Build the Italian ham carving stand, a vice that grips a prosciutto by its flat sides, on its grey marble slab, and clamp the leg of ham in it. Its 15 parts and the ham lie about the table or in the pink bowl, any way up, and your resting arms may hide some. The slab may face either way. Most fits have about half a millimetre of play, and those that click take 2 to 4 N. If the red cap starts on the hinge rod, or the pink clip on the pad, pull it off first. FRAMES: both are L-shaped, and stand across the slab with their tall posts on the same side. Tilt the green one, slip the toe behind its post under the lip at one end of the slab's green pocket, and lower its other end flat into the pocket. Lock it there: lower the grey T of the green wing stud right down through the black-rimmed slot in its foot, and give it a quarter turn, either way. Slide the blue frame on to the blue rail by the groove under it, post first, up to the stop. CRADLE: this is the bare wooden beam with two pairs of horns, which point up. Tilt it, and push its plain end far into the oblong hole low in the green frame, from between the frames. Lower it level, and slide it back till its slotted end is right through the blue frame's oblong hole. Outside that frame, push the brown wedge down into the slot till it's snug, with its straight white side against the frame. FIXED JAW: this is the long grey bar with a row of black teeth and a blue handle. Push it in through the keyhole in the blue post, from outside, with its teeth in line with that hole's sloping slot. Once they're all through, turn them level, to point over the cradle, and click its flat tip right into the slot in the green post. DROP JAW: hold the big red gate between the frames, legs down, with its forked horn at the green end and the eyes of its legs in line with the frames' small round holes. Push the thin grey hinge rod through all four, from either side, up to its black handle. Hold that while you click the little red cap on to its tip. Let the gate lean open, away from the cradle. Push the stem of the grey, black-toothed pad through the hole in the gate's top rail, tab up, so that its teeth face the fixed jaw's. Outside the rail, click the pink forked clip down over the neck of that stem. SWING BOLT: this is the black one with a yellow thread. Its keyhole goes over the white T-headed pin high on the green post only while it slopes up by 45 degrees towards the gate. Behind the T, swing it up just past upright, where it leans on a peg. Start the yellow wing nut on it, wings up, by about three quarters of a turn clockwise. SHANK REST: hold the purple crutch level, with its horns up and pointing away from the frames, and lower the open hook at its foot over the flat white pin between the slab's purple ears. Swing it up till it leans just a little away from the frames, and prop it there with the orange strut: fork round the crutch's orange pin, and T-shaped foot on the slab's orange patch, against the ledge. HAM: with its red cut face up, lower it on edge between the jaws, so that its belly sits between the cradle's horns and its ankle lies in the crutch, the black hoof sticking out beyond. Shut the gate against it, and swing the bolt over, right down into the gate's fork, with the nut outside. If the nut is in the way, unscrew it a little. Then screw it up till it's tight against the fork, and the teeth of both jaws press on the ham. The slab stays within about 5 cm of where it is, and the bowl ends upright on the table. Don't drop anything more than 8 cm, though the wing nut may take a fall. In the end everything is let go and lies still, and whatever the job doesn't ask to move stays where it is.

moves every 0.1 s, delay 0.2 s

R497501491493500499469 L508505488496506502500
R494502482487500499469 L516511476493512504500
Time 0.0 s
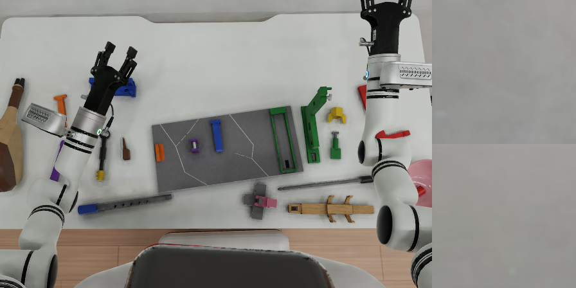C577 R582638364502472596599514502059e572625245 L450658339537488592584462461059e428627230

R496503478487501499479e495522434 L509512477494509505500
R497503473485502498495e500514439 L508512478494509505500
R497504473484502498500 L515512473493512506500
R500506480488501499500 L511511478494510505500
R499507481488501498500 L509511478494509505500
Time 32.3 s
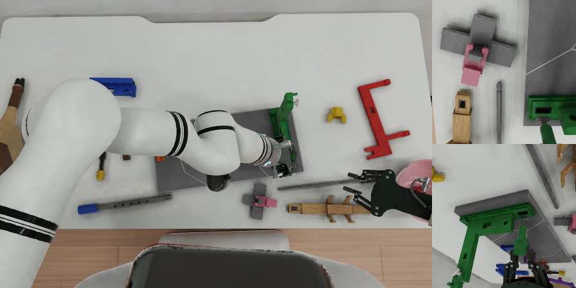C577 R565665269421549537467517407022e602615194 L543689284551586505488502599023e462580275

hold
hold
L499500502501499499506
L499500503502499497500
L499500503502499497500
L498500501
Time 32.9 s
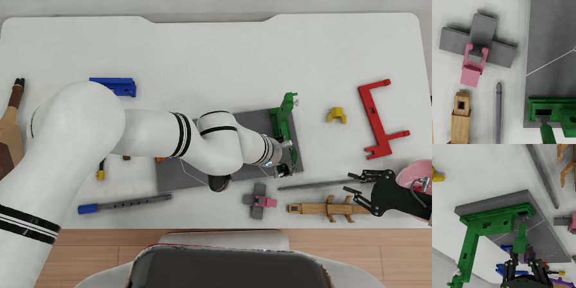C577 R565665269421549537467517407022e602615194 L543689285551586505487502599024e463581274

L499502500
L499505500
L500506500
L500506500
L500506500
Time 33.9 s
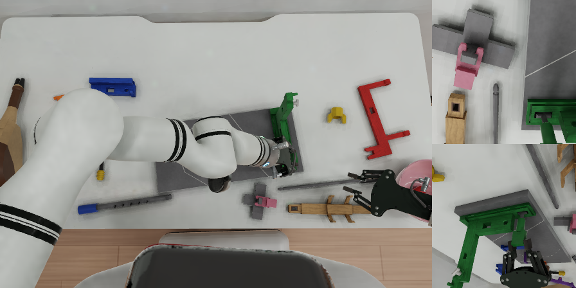C577 R565665269421549537467517407022e602615194 L544693285554584507487501599024e461586273

L497509501
L498507500
L498504500e492511498
L499502500e492509499
L498502500
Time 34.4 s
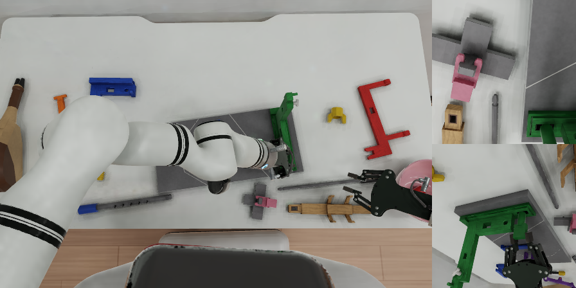C577 R565665269421549537467517407022e602615194 L543697285552585507486500599024e462589272

hold
hold
hold
L498497500500500502500
L497494500499500505500
L498495500500500504500
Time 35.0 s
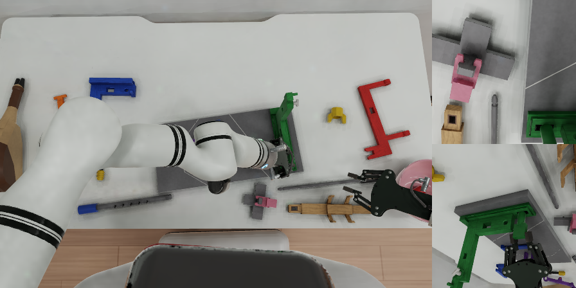C577 R565665269421549537467517407022e602615194 L543697285552585507486500599024e460591272

L500497501e495506499
Le493508499
hold
hold
hold
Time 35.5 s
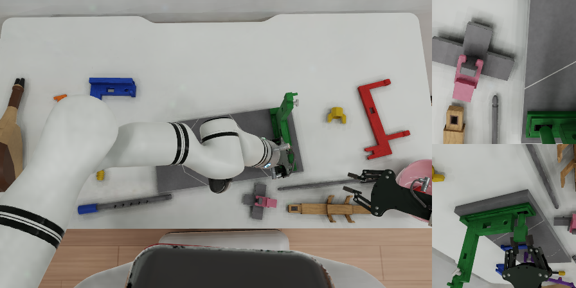C577 R565665269421549537467517407022e602615194 L542695285548587507486500599024e460591272

Le501498501
Le502496501
Le503495501
Le503495501
Le503494502
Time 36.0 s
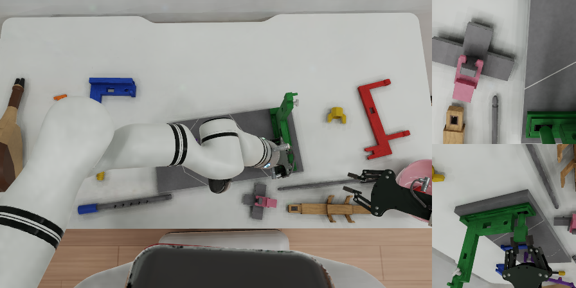C577 R565665269421549537467517407022e602615194 L542695285548587507486500599024e459593271

Le504494502
Le504494502
L500502500
L500504500
L500506500
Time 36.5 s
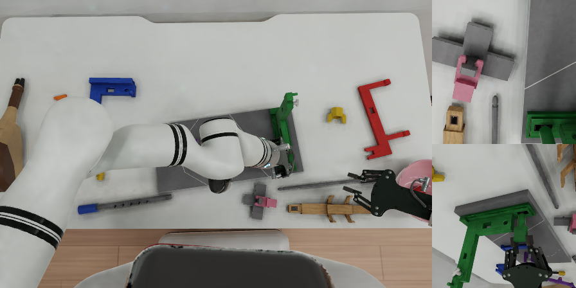C577 R565665269421549537467517407022e602615194 L542695285548587507486500599024e458594271

L500507500e494518492
L500504499e494516493
L497504499
L496504499
L497504499
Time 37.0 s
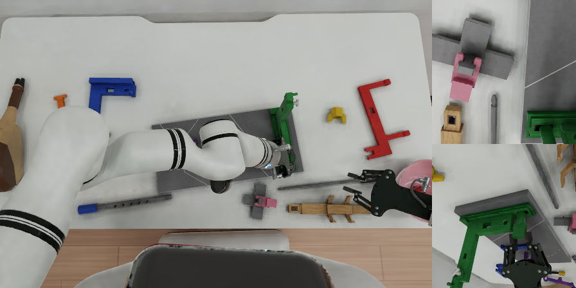C577 R565665269421549537467517407022e602615194 L543697285550587507486500599024e457598269

L497503499
L496503499
L496503499
L496503499
L496503499
L496503499
L497503499
L497503499
L497503499
L497500499499500502500
L497498499499500503500
L497496500499500503500
L499494500499500502500e501502499
L500496500e499504498
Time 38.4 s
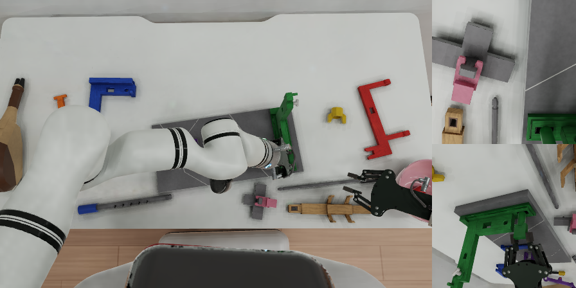C577 R565665269421549537467517407022e602615194 L543697285547588507486500599024e458598269

hold
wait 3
L501499500
L502499500
L501502500
L501505500
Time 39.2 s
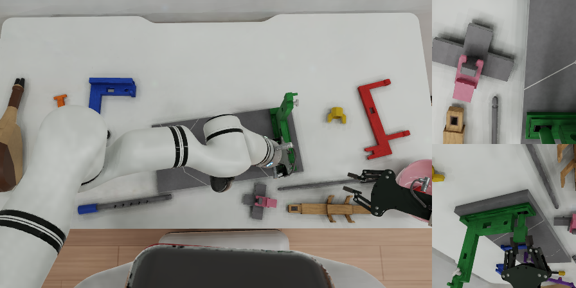C577 R565665269421549537467517407022e602615194 L542695285546589506486500599024e458598269

L501506500
L501506500
L500504499
L498503499e499506497
L498502499e499505497
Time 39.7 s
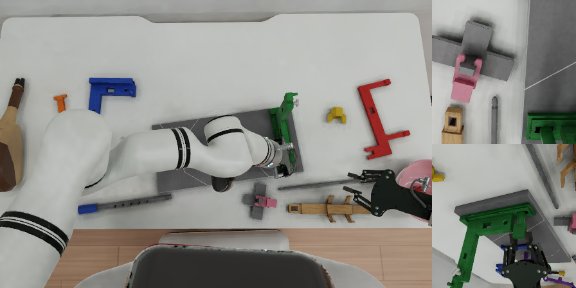C577 R565665269421549537467517407022e602615194 L543697285547588506486500599024e458599268

L498503499
L498502499
L498502499
L497502499
L497502499
